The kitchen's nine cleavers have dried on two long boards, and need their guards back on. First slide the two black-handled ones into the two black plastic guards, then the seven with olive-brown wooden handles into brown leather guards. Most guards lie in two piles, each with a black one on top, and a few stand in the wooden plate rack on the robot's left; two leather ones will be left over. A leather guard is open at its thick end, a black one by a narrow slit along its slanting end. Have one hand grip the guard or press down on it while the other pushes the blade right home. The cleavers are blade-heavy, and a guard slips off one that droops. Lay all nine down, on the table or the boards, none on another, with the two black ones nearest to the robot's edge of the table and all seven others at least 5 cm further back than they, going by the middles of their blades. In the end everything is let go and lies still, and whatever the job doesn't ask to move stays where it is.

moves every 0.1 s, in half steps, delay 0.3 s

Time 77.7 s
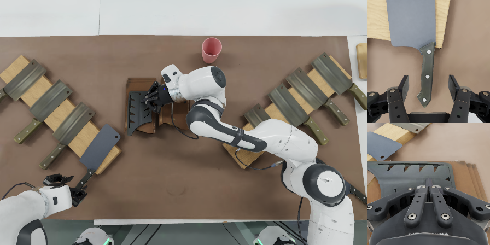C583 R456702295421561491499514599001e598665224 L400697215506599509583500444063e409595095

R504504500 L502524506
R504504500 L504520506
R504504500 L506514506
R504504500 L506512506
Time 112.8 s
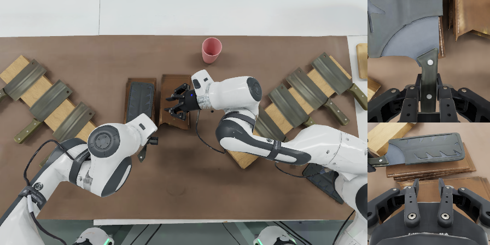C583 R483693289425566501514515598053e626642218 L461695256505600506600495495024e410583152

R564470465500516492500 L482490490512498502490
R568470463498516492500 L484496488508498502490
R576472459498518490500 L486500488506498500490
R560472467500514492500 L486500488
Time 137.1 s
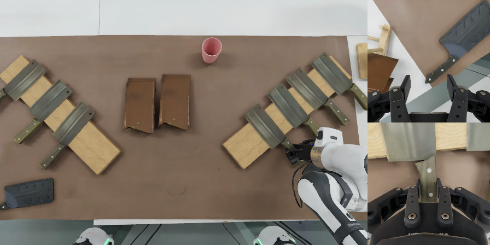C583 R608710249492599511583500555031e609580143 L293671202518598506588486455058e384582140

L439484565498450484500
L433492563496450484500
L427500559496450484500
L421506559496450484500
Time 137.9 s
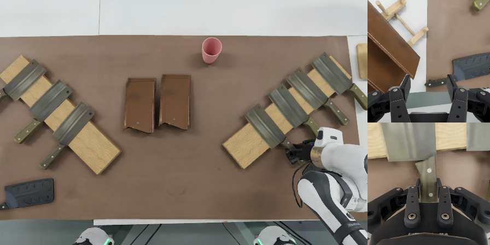C583 R608710249492599511583500555031e609580143 L277663212522597512597477511058e372586155

L413518561496452486500
L413518561496452486500
L417520559498456488500
L423522557498460490500
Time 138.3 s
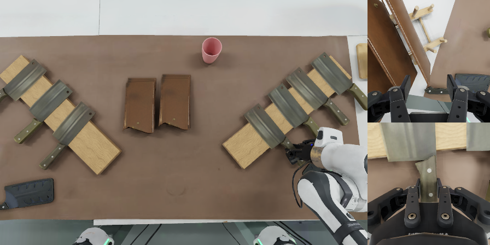C583 R608710249492599511583500555031e609580143 L265664215522596516588473538058e363591163

L439524553498470490500
L459532551500480492500
L475538548502490492500
L487540546502494494500
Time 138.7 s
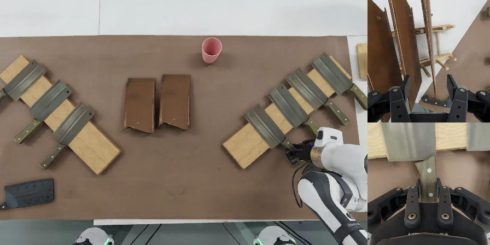C583 R608710249492599511583500555031e609580143 L253665219521596519574472561058e354598169

L493538544504498494500
L493532542506500496500
L495532542506502496500
L497534542506502498500
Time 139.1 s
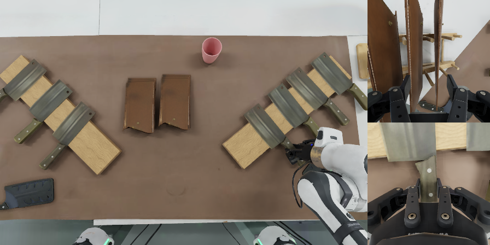C583 R608710249492599511583500555031e609580143 L251668220521596518570472566058e351601171

L497536542506502498500
L499536542506504498500
L503534542506504496500
L502530540506504496500
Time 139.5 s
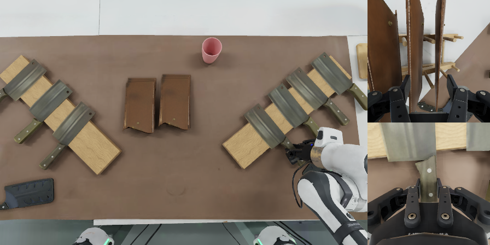C583 R608710249492599511583500555031e609580143 L251670221521596518569472567058e351602171

L502526540508504498500
L502524540508504498500
L502524540508504498500
L504524540508504496500
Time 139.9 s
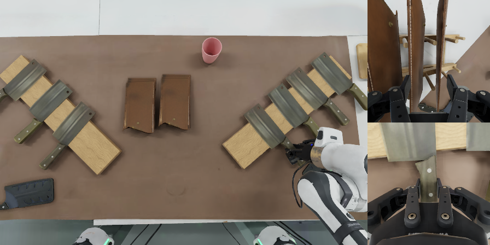C583 R608710249492599511583500555031e609580143 L251671221521596518569472567058e351602172

L504524540508504496500
L504524538506504496500
L504524538506504496500
L504524538506504496500
L504524538506504496500
L504524538506504496500
L504524538506504496500
L502522532506504498500
L498516520
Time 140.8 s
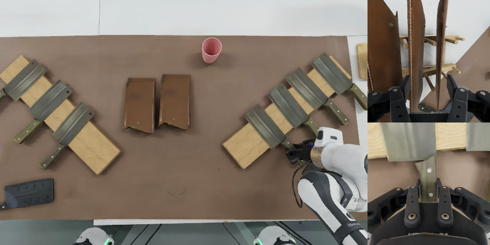C583 R608710249492599511583500555031e609580143 L251671222521596519569471567058e350603172

L494506508
L492502502
L492500500
L492500500
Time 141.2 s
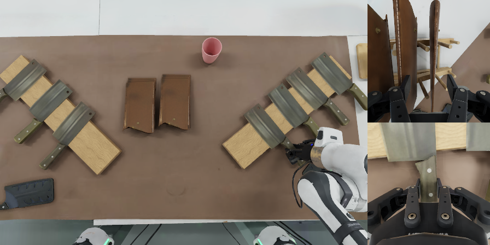C583 R608710249492599511583500555031e609580143 L252674226523595520568469566058e350604173

L492500500
L492500500
L492500500
L492500500
L492500498
L494500498
L494500498
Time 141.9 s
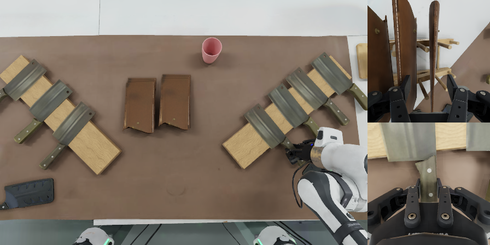C583 R608710249492599511583500555031e609580143 L252674226523595521569469565058e350604174

L494500500
L494500500
L494500500
L494502500
L494502500
L496502498
L496502498
L496500498
L498512502
L500522504
L504534506
L506542506
L506540502
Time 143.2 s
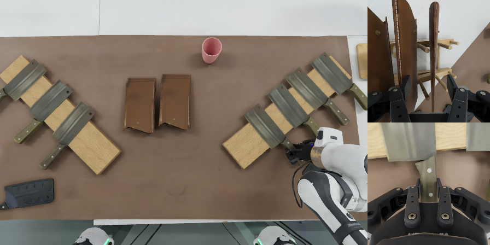C583 R608710249492599511583500555031e609580143 L251674226523595521569469565058e350604174

L508544498
L508544494
L508544492
L508548490
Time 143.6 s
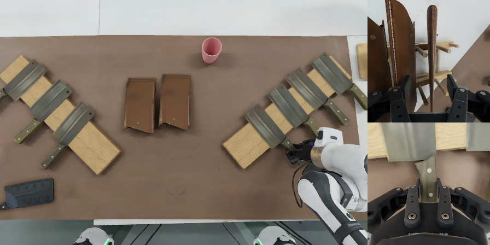C583 R608710249492599511583500555031e609580143 L252676229522595521570469565058e351604175

L508550490
L508548488
L508550486
L508552486
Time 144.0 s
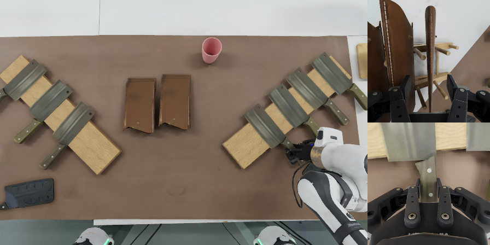C583 R608710249492599511583500555031e609580143 L252678230522595522570469565058e351604175

L508550484
L506548482
L504540480
L502532478
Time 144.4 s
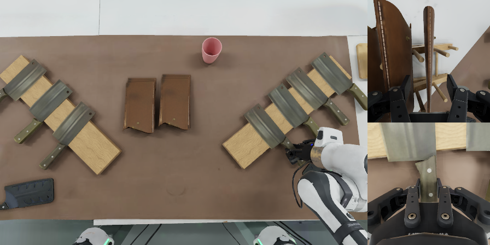C583 R608710249492599511583500555031e609580143 L253680231522595522570469565058e351604176

L500528478
L500528478
L500528478
L500528478
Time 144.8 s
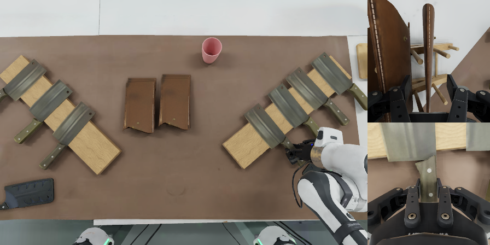C583 R608710249492599511583500555031e609580143 L254681231522595522570469564058e351604176

L500528478
L500526478
L500526478
L500526478
L500526478
L500526478
L500526478
L500526478
L500526478
L500526478
L500526478
L500526478
L500526478
L500526478
L500526478
L500526478
L500526478
L500526478
L500526478
L500526478
L500526478
L500526478496500500482
L500526478496500500482
L500526478496500500482
L508526484
L510524486
L510524486
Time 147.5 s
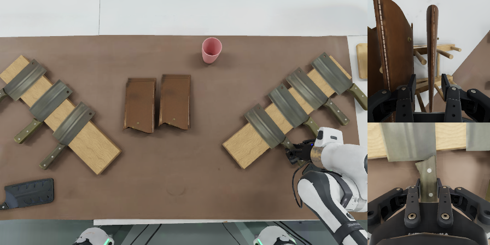C583 R608710249492599511583500555031e609580143 L252682230521595522570469565040e351604176

L512524486
L512522486
L512522486
L512522486
L512522486
L512522486
L512522486
L512522486
L512522486
L512522486
L512522486
L512522486
L512522486
L512522486
L512522486
L512522486
L512522486
L512522486
L512518490496502496487
L512516496496502496487
L514512500496502496488
L516510506
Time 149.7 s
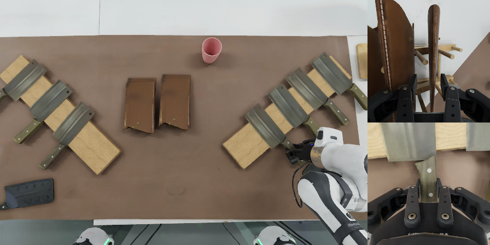C583 R608710249492599511583500555031e609580143 L252682230521595522570469565039e351604176

L514510506
L514510506
L514510504
L514510504
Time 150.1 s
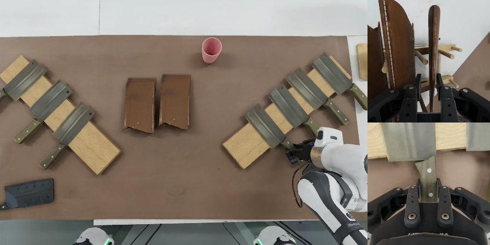C583 R608710249492599511583500555031e609580143 L252681230521595522570469565027e351604176

L514510504496502496487
L514510504496502496487
L514510504496502496487
L508516498
L506512496
L506510496
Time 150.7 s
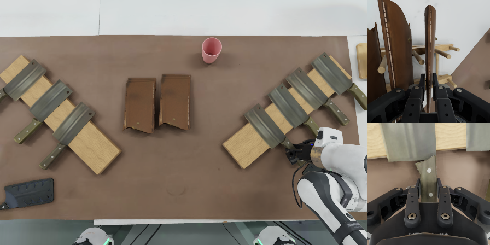C583 R608710249492599511583500555031e609580143 L253681231522595522570469564014e351604176

L506510496
L506508496
L506506496
L504506496
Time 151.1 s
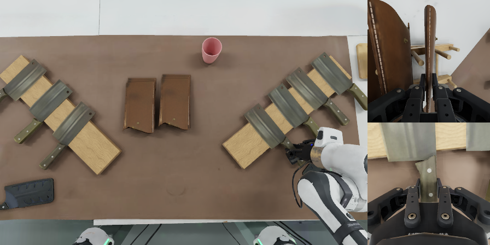C583 R608710249492599511583500555031e609580143 L253682231522595522570469564013e351604176

L504506496496500500487
L504504496498500500487
L504504496498500500487
L504504496498500500488
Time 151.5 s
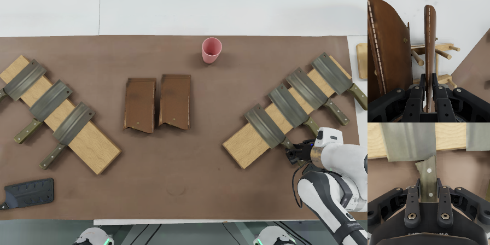C583 R608710249492599511583500555031e609580143 L253682231523595522570469564013e351604176

L504504496498500500488
L504504496498500500488
L504504496
L504504496
L504504496
L504504496
L504504496
L504504496
L504504496
L504504496
L504504496
L504504496
L504504496
L504504496
L504504496
L504504496
L504504496
L504504496
L504504496
L502492494
L500482492
L496468490
L494456488
L492442484
L488432484
L484424486
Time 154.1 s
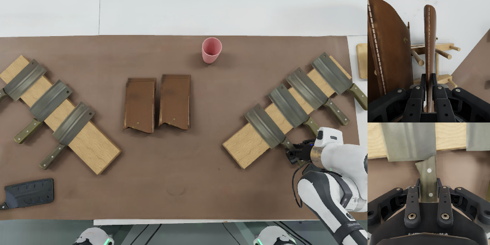C583 R608710249492599511583500555031e609580143 L254682230523595521570469564012e351604176

L482420488
L482420490
L484422492
L484422494
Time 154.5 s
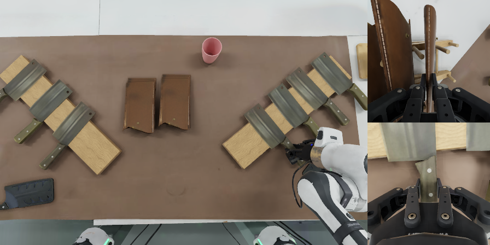C583 R608710249492599511583500555031e609580143 L253676228523595520570469565012e350604175

L484420494
L482414494
L482410492
L482416494
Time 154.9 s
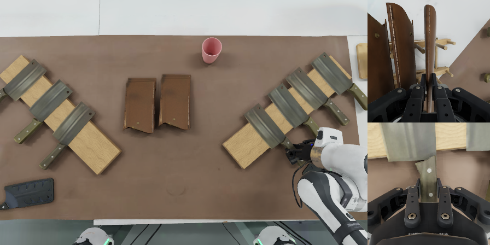C583 R608710249492599511583500555031e609580143 L251669226523595520570469565012e348605173

L484426498
L488444502
L494458508
L498466510
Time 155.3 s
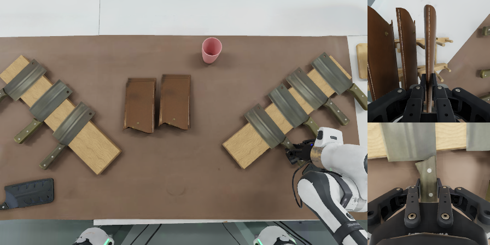C583 R608710249492599511583500555031e609580143 L249660224523595520570470565011e345607172

L500468510
L502468510
L502466508
L502466508
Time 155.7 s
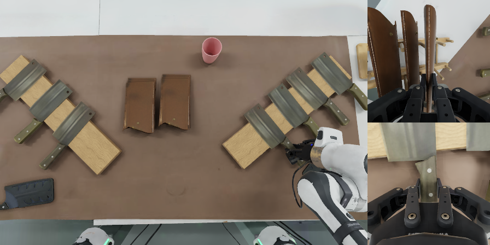C583 R608710249492599511583500555031e609580143 L248659224523595519570470565011e344608172

L502464508
L502466508
L502466508
L504466508
L504466508
L504466508
L518462514504502500490
L534458522504506498490
L558456531502510498490
L580454539502514496490
L586456537502516496490
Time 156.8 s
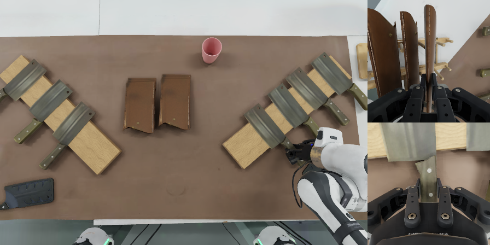C583 R608710249492599511583500555031e609580143 L249658226524595519571470564011e345608173

L598462529500520496490
L604468521500522494490
L612472515500526492490
L592476505502522494490
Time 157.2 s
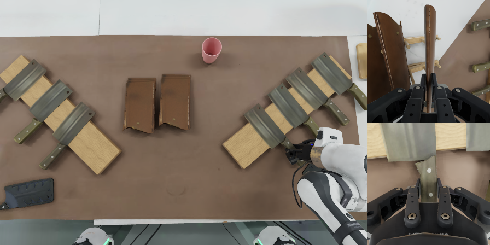C583 R608710249492599511583500555031e609580143 L259655233527595516575469559011e349605174

L592482501502526494490
L598486499504530494490
L608488499502536492490
L592486497502528494490
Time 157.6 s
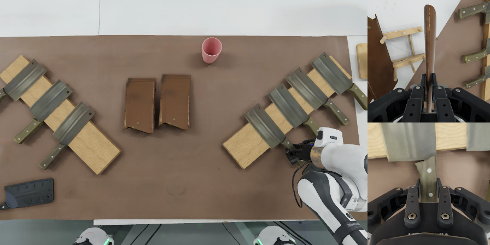C583 R608710249492599511583500555031e609580143 L270654236531594512579468553011e354601174

L594486497502530492490
L598488497502532492490
L606490497502536492490
L588488495502528494490
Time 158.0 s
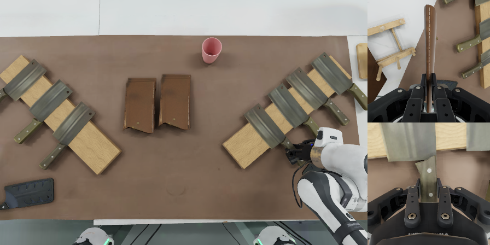C583 R608710249492599511583500555031e609580143 L282654238536593506584465542011e359597173

L592486497502528494490
L596486495504530492490
L606488495502536492490
L586488493502528494490
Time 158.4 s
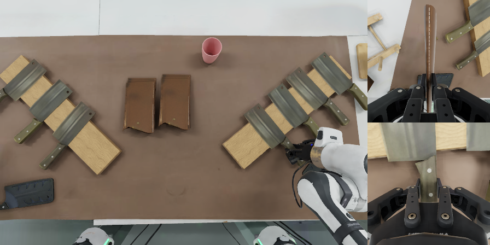C583 R608710249492599511583500555031e609580143 L294655240540592500587462531011e364595173

L588488493502530494490
L592488493502532494490
L602490493502536492490
L584488493502528494490
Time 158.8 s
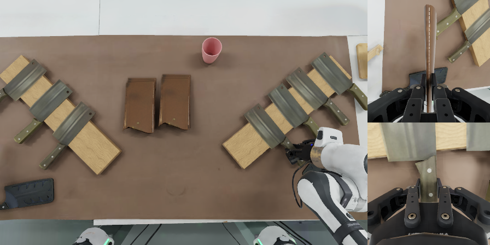C583 R608710249492599511583500555031e609580143 L307656242543590492589459518011e368592172

L586488491502528494490
L588488491502530492490
L598490491502536492490
L580490489504528494490
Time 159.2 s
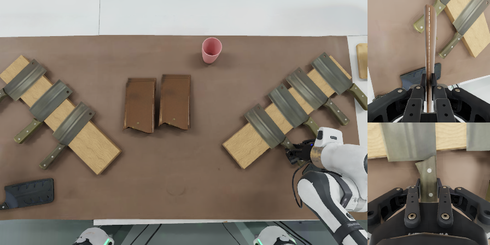C583 R608710249492599511583500555031e609580143 L319657244545588485589455507011e372591171

L582490487502530494490
L586490485502532494490
L596492483502534492490
L580490485502528494490
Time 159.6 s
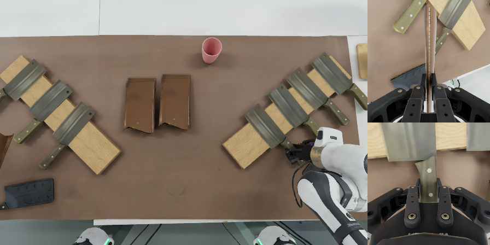C583 R608710249492599511583500555031e609580143 L331657245546586478588452495011e375590170

L582492481502528494490
L584494477502530492490
L594494475502534492490
L576494475504528494490
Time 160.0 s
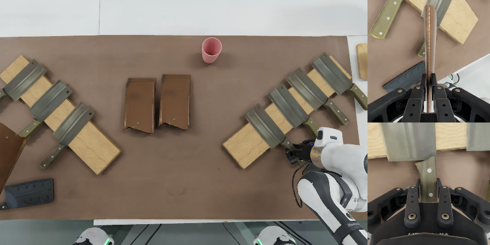C583 R608710249492599511583500555031e609580143 L342658246546584472585449486011e378589170

L578494473504528494490
L582494469504530492490
L592498469502532492490
L574496469502528494490
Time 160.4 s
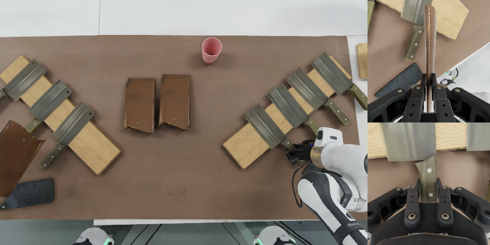C583 R608710249492599511583500555031e609580143 L354659246545582465580446475011e381587169

L576498467502528494490
L578498465502530492490
L588500461502532492490
L570496463502526494490
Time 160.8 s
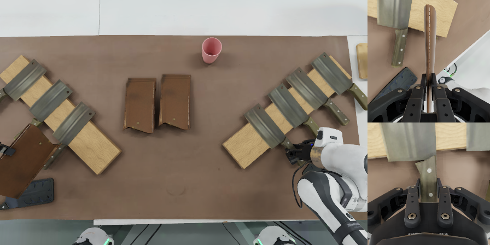C583 R608710249492599511583500555031e609580143 L366661245543580459575443466011e384586167

L572498461504526494490
L574500459504528492490
L581502455504530492490
L566500461504524494490
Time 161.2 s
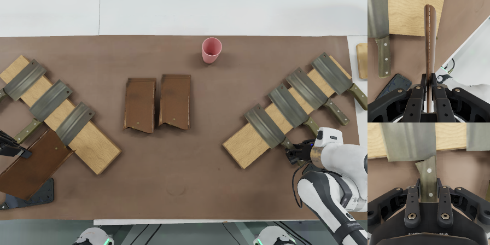C583 R608710249492599511583500555031e609580143 L377663242540578452568440458011e387585166

L570502463504524494490
L574504463506526492490
L584506463506530490490
L568504467506524492490
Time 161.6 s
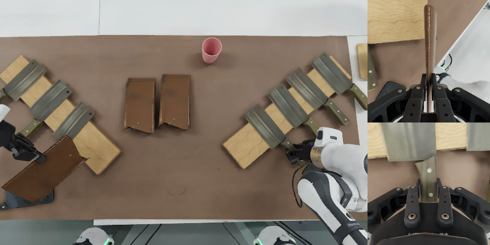C583 R608710249492599511583500555031e609580143 L389664238536576446561437452011e390585164

L572504469506524492490
L576506467506524490490
L586506465506528488490
L570504471506522490490
